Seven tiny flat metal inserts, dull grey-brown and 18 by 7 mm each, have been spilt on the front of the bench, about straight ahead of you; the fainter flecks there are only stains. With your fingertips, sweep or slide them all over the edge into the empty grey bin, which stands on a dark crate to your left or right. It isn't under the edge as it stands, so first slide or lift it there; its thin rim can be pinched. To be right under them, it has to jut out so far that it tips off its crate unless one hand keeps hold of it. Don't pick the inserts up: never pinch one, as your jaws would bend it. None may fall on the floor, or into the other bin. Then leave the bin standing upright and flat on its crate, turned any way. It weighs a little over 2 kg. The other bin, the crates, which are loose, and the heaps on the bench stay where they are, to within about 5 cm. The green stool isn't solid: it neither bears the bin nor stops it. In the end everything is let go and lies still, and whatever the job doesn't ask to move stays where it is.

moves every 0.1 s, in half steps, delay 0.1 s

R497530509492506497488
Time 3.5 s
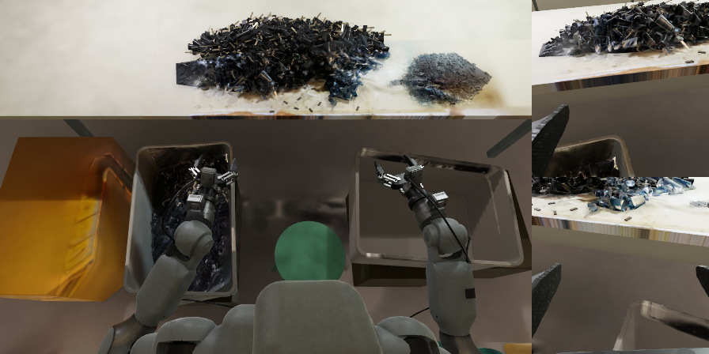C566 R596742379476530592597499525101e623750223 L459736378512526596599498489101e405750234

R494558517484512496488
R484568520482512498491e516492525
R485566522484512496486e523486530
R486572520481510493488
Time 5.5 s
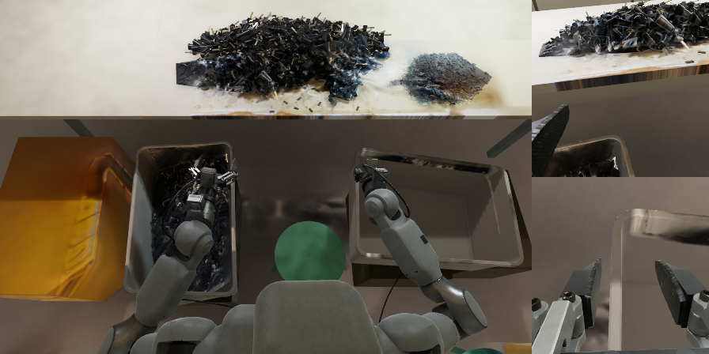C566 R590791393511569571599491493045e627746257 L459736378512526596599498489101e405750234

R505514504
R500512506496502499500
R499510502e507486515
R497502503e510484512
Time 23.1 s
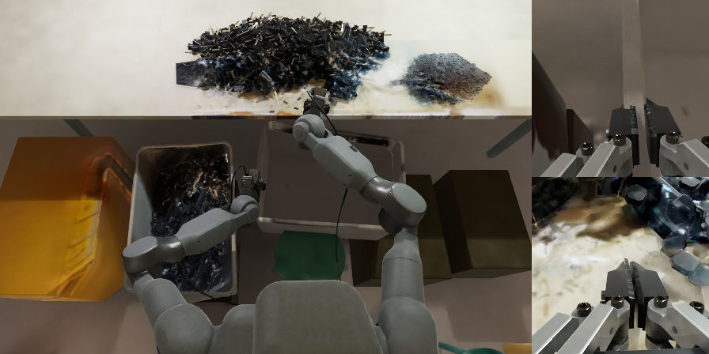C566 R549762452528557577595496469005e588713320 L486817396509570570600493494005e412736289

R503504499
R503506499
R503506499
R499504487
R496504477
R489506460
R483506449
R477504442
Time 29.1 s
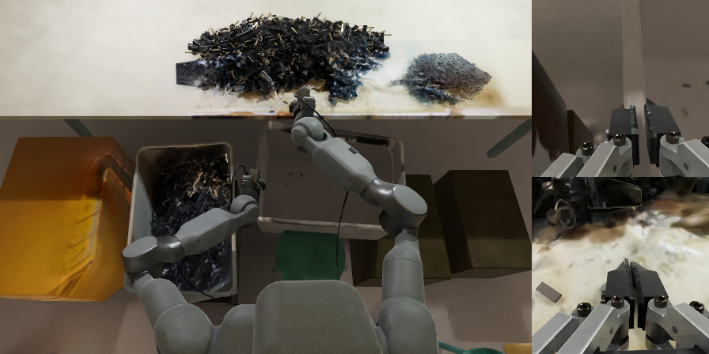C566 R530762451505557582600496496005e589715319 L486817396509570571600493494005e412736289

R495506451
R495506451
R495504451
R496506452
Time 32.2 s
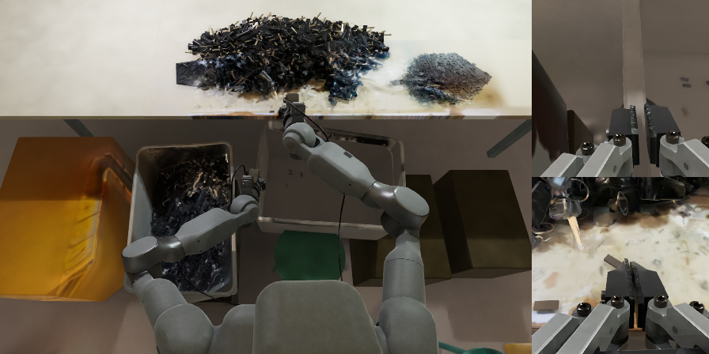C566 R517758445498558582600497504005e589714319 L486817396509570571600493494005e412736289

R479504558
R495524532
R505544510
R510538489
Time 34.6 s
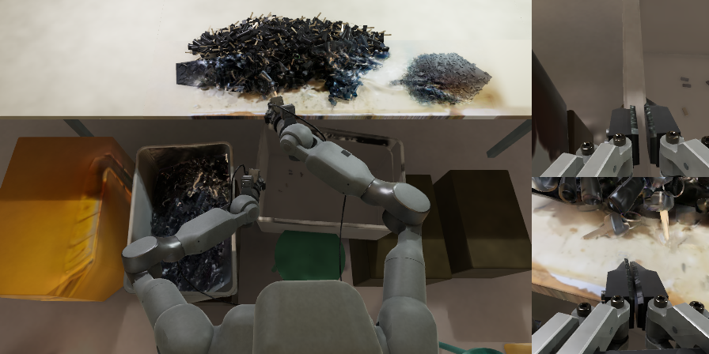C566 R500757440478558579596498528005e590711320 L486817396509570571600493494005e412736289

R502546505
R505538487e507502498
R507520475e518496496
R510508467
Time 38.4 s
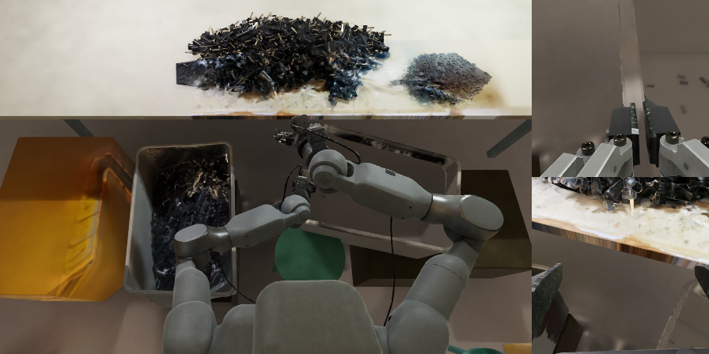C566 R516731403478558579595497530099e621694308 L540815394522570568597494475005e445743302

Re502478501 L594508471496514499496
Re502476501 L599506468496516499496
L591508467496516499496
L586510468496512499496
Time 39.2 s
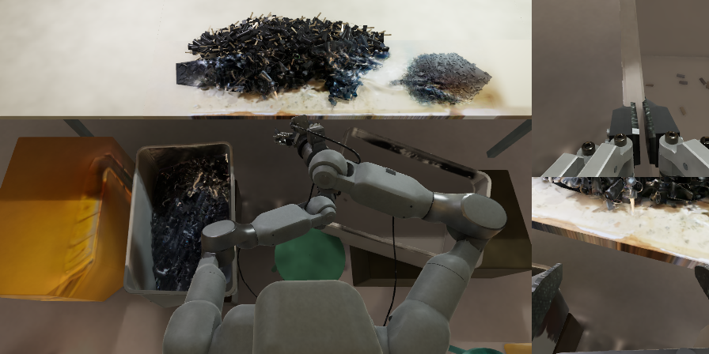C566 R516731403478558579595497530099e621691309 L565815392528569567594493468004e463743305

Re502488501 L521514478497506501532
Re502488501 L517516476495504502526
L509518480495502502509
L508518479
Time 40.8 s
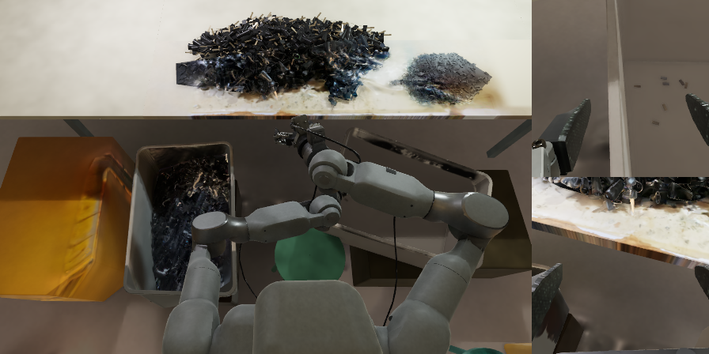C566 R516731403478558579595497530099e621690309 L566796384530570565594492465075e457736310

L491466490500498500521
L495472492500500500506
L495476496
L492480499
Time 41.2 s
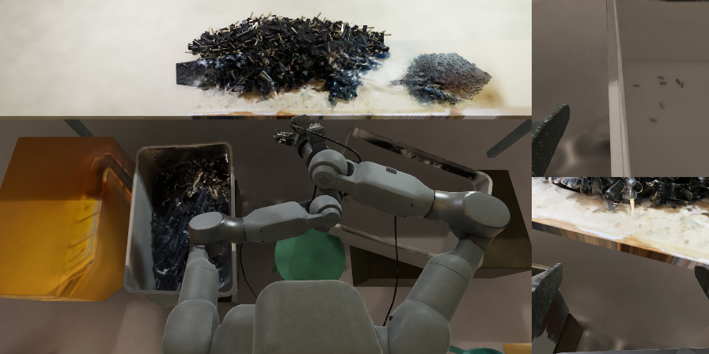C566 R516731403478557579595497530099e621688309 L565790381530570564593492465100e455736310

L492482497
L494482498
L494484498
L494484498e494484511
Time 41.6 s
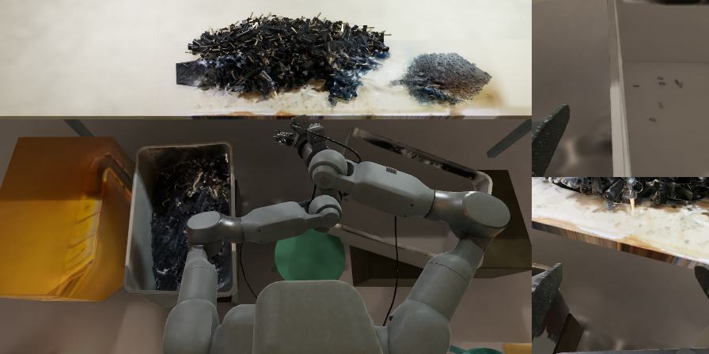C566 R516731403478558579595497530099e621688309 L564787380530570564593492465100e454735310

L493490502e494484511
L494494504
L495500502
L497500503
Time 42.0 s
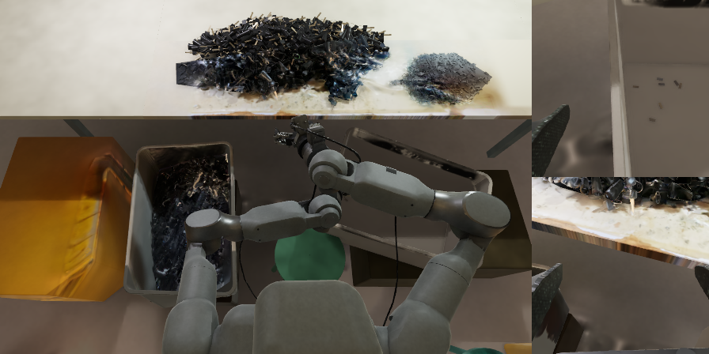C566 R516731403478558579595497530099e621688309 L564786380530570564593492465100e453734311

L497500503
L497500503
L497500503
L497500503
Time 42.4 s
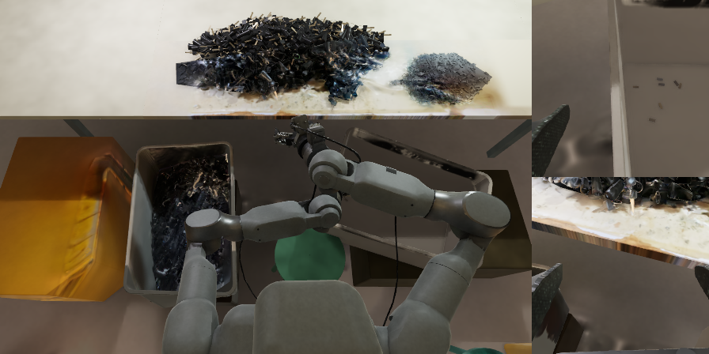C566 R516731403478558579595497530099e621688309 L564786380530570565593492465100e453734311

hold
hold
hold
hold
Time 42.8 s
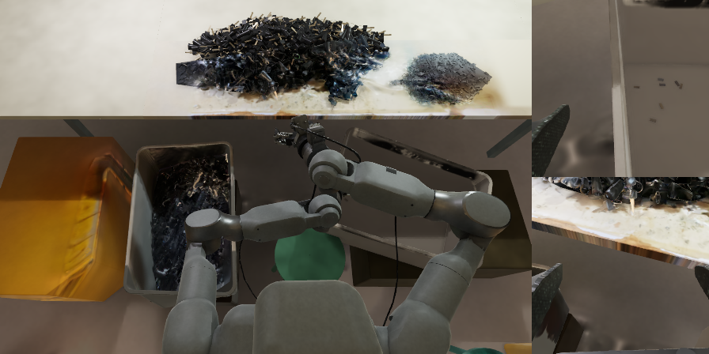C566 R516731403478558579595497530099e621688309 L564786380530570565593492465100e453734311

hold
hold
hold
hold
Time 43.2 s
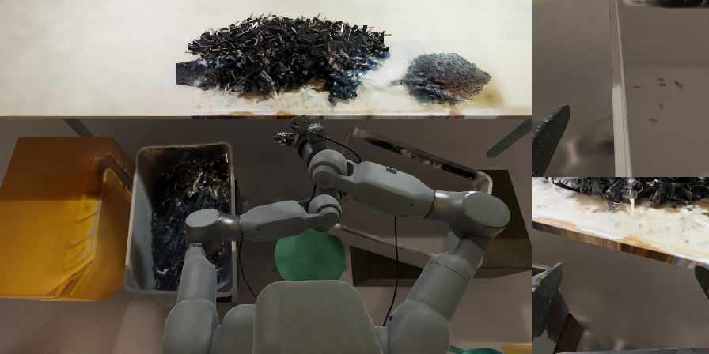C566 R516731403478558579595497530099e621688309 L564786380530570565594492465100e453734311

done
